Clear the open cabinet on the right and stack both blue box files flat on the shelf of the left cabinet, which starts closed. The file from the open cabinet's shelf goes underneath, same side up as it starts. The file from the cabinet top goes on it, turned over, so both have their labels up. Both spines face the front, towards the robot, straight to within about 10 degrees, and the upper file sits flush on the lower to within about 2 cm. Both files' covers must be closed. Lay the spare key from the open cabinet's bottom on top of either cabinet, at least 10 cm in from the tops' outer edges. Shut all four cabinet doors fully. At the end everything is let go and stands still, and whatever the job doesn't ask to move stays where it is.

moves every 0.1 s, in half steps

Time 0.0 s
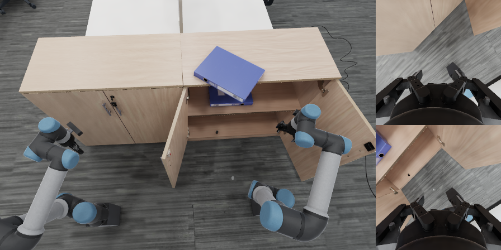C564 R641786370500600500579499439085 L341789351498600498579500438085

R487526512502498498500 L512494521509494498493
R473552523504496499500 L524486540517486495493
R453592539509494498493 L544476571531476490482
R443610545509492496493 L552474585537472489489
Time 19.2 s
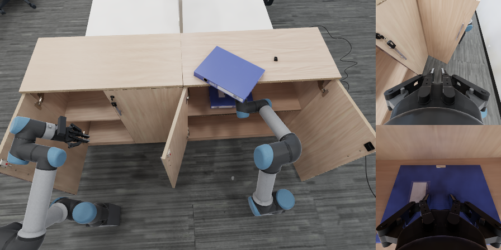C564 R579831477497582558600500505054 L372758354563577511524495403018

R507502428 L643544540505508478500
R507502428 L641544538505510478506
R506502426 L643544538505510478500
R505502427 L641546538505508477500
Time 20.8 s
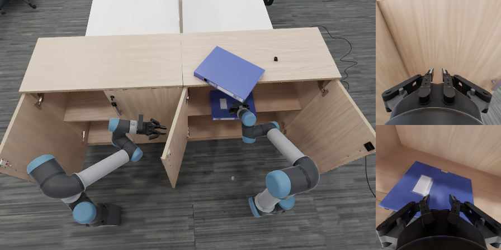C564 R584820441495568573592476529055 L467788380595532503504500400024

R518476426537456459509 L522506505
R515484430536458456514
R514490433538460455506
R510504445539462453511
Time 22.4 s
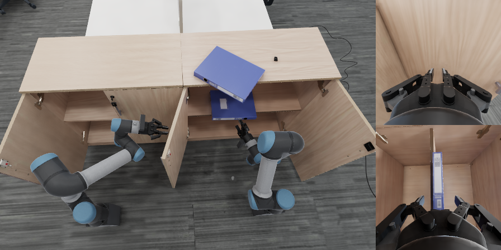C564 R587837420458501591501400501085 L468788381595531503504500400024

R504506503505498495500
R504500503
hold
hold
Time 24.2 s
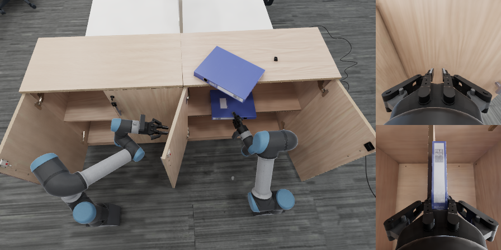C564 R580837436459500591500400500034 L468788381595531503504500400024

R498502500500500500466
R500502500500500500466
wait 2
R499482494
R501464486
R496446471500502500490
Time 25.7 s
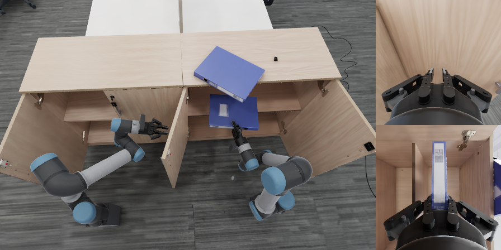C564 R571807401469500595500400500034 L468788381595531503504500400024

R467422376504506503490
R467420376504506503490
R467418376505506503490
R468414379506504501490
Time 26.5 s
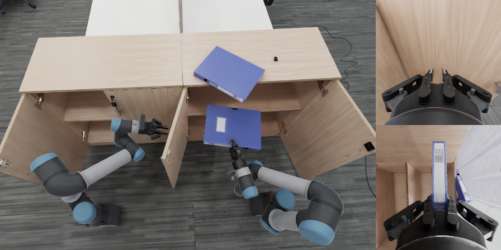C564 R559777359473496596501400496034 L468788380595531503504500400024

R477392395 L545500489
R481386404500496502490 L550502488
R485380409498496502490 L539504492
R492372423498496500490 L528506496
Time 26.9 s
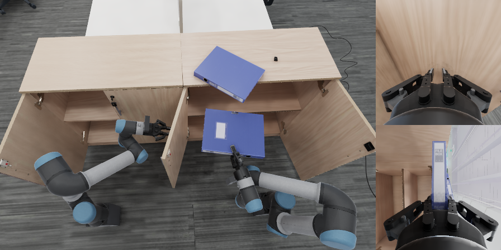C564 R556757342472497596501400497034 L476788378595531503504500400024

R494364431498496500490 L525504497
R503358458500496500490 L525506497500498502500
R509354475500496500490 L526506495500494502500
R517358516500496500490 L536508493500490502500
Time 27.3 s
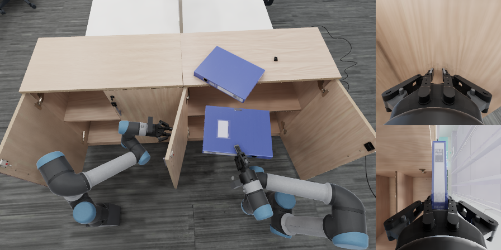C564 R555732335469497595500400497034 L480788377595531506506500400024

R520364543500494500490 L542506493500488500500
R527392587 L557504492500484500500
R528416610500494502490 L565504491500482500500
R533450634 L575506495500480500500
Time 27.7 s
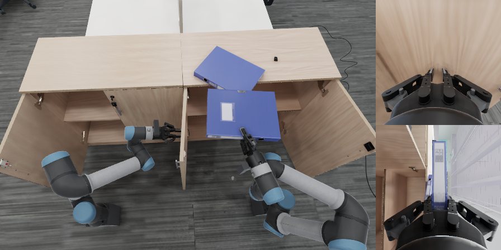C564 R559714350466498594500400498034 L490788376594531515516501401024

R534464638498496502490 L578506498500480500500
R535480642498498502490 L581506505498478502500
R536486640498496502490 L580506507498478502500
R535492634498496500490 L579508515498478502500
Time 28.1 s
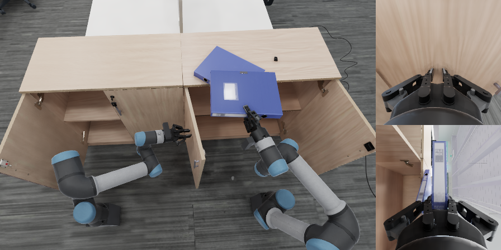C564 R565711376464499593500400499034 L503787376591531528529500404024

R534496628498494500490 L580510519500478500500
R527496604 L579508525500476500500
R523498583500496500490 L576510528500476502500
R513496544 L573510534500476502500
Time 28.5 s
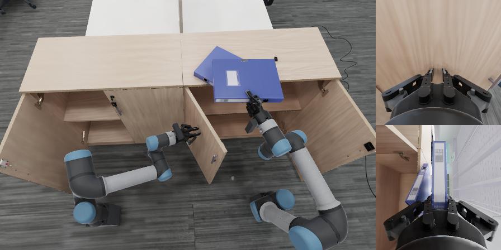C564 R569711394461500592499400500034 L517787381586530541543500410024

R508496518 L572512538500476502500
R502494498 L571510544500476502500
R502496498 L568510545500476502500
R502496498 L565512551500476502500
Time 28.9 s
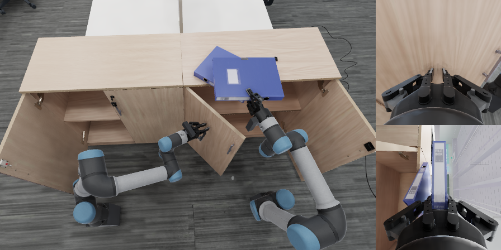C564 R569711395461500592499400500034 L529787388579530554556500417024

R500496498 L560512554500476502500
L557514559498476502500
L552512562498476502500
L548512565500474502500
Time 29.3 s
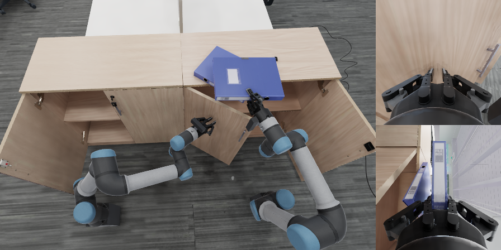C564 R570710395461500592499400500034 L538787399570531565568500427024

L545514569500474502500
L538514569500476502500
L534514571498476502500
L525514565500480502500
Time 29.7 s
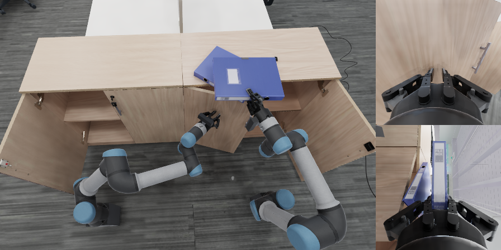C564 R570710395461500592499400500034 L544787410559531575578500438024

L519514557500482502500
L512516550500486502500
L510514547500486502500
L508514540500488502500
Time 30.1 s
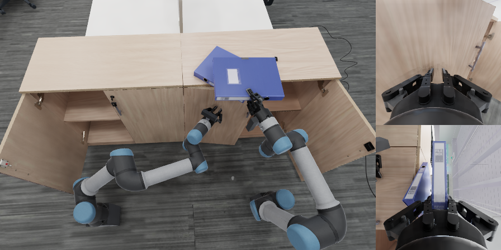C564 R570710395461500592499400500034 L547787419552530580584500445024

L506514532500490502500
L502516527498492502500
L502516527500494502500
L502514519
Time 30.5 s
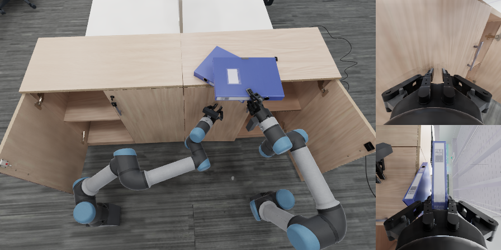C564 R570710395461500592499400500034 L547787423548530582586500449024

L502516511
L501514506
L501514504
L501514504
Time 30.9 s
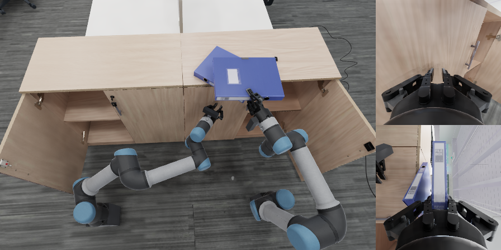C564 R570710395461500592499400500034 L547787423548530582586500449024

L501516504
L499510504
L500506502
hold
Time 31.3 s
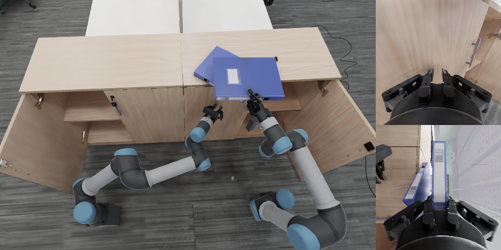C564 R570710395461500592499400500034 L547789424548531582586501450024

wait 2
L499500504
L501500506
L500500508
L500502508
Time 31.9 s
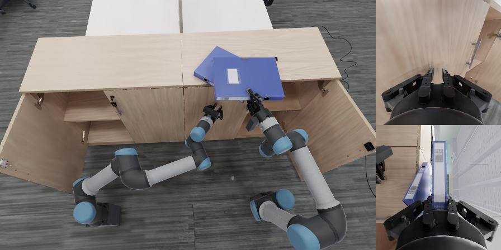C564 R570710395461500592499400500034 L547788425548531582586501450024

L499502506
hold
L499500496
L498498491
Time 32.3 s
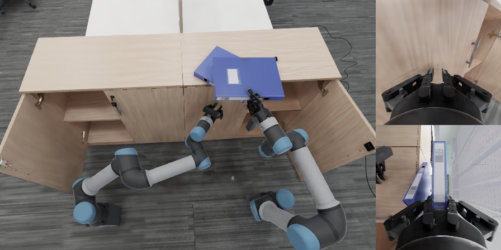C564 R570710395461500592500400500034 L547789425548531582586501450024

L491492467
L485482446
L467470442505502505505
L454466456511502515505
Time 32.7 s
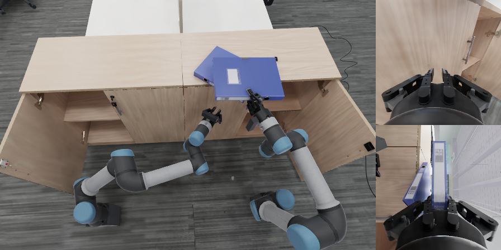C564 R570710395461500592500400500034 L544788418547532582586504449027

L422452463520504529516
L400444462525506536511
R468500506500498500490 L375432461528506541522
R436502511498496500490 L367432464529506539512
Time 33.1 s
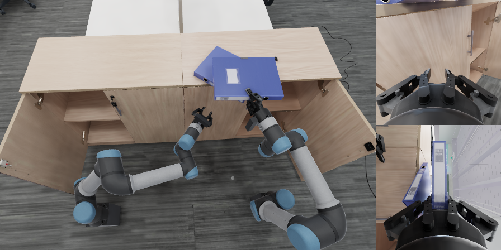C564 R567710396460500592499400500034 L526781412543530585580531449045

R392502520498492500490 L360428464529504539521
R372502526498492500490 L360432466529504539511
R353502528498490500490 L360430468529504539520
R351504528498490500490 L361434469529504539511
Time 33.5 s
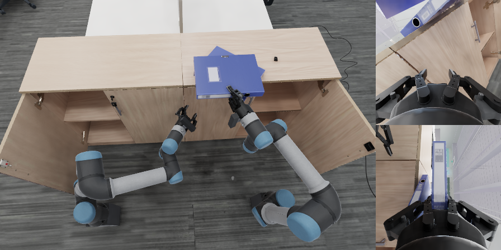C564 R544710400455502589499400501034 L501770406538524589567559455065

R349504527498490500490 L359432470527504536519
R349506527498492500490 L359432470527502536511
R347506527500492500490 L357432472527502536514
R349508527500492500490 L357436472527502536506
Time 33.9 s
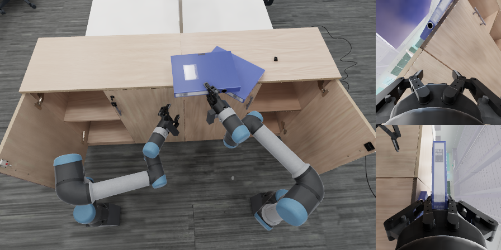C564 R517711404450502587499400502034 L477760401535518592549580466082

R349512529502494500490 L357436472527502536500
R349514529502496500490 L357436472527502536500
R350520532504500501490 L359436472527502538500
R352522534504502501490 L357438472527502536500
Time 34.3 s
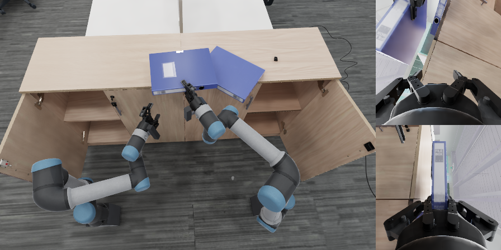C564 R490713409449500586500400500034 L452750396533511594528594479085

R359536540504510499490 L359440470527502536500
R362550542502514498490 L359440470527502536500
R390566538500518498490 L377446474524502532500
R413570533498518500490 L392454477521500527500
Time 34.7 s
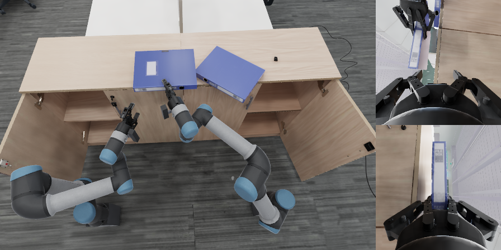C564 R468721416456499590500400499034 L429740392532503595506600495085

R446562523498514500490 L432470486515500515500
R462554516498508500490 L455480490508500510500
R475546511 L482490496
R478542508 L488494498
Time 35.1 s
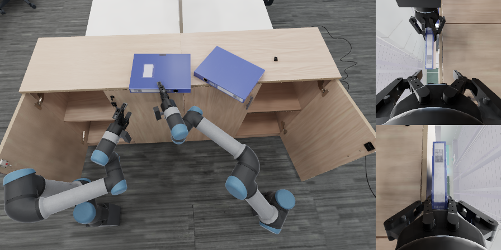C564 R461729418461500592500400500034 L422737390532501595499600499085

R487532505 L495496497
R493526503 L496496497
R497518504 L496496497
R498512502 L496498499
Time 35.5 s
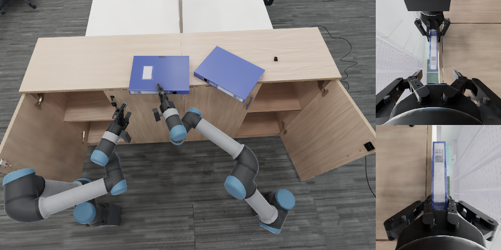C564 R460733419461500592499400500034 L422737390532501595499600499085

R500506502500500500531
R500506502500500500531
R500504502500500500531
R500504502500500500523
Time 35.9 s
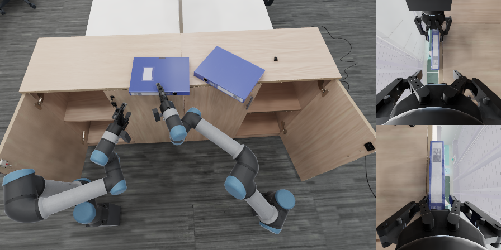C564 R460733419461500592500400500060 L421737390532501595500600500085

R500504502500500500511
hold
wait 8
R507502487500500500505
R512502474500500500505
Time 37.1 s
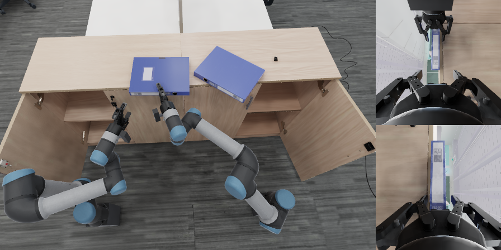C564 R461734418461500592499400500068 L421737390532500595500600500085

R525500442500500500516 L504500501
R533492419500500502512 L510500502
R555492426500506502513 L534498513500496500500
R568490447500510502500 L559496523500492500500
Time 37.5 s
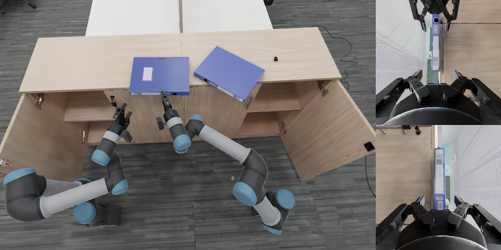C564 R467735407463501593500400500083 L424737391531500595500600500085

R603490477500520500500 L596494537500486500500
R627490488500524500500 L618492541500484500500
R649490501502526500500 L633492547500484500500
R655490504502526500500 L633494547500484500500
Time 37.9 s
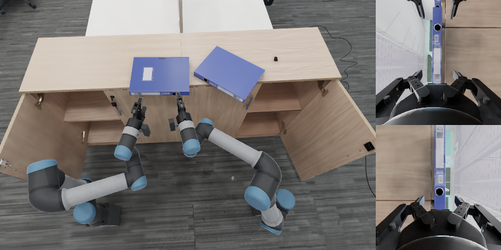C564 R489735406476501597499400501084 L444735399522500598500600500085

R658490509502526500500 L614496540500486502500
R658492509500526502500 L595498534500488502500
R658494509500526502500 L553500519500494502500
R658492509502526502500 L527504508
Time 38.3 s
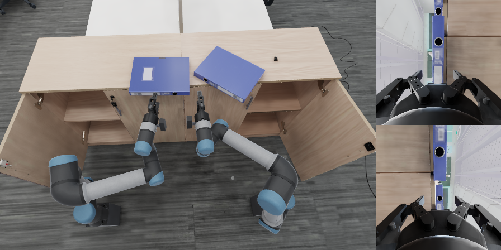C564 R517735408492501600500400501084 L458734404515500599500600500085

R654492508502526500500 L506504499
R647494509502524500500 L504502499
R622494505500520500500 L504502501
R601494505500516500500 L504502501
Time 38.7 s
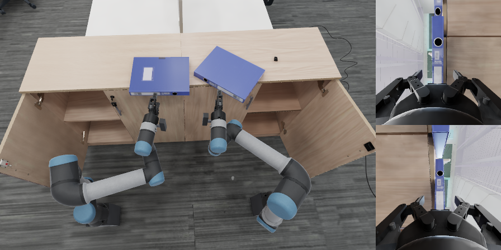C564 R541735410507500600500400501084 L459734404515500599500600500085

R555494499500508500500
R527494500
R503494496
R503494496
R503494496
R503494496
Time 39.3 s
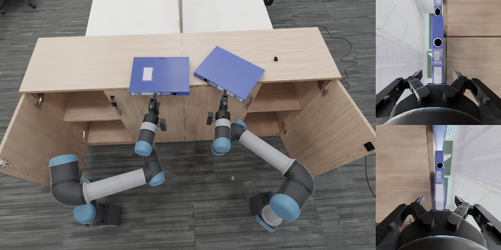C564 R546735410509501600500400501084 L459734404515500599499600500085

R500496498
hold
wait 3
R505498517500500500493 L506500518500500500493
R509498535500500500493 L511498537500500500493
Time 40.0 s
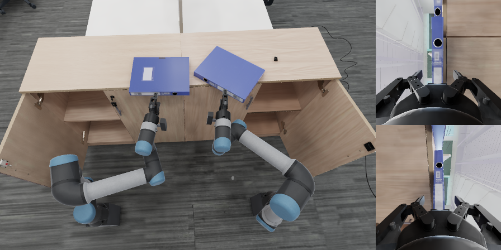C564 R547734411509500600500400500081 L460734406516500599499600500082

R514500550500500500486 L514498552500500500485
R514504552500500500492 L512498552500502500491
R514504552500500500485 L512498552500502500484
R514504552500500500492 L514498552500502500491
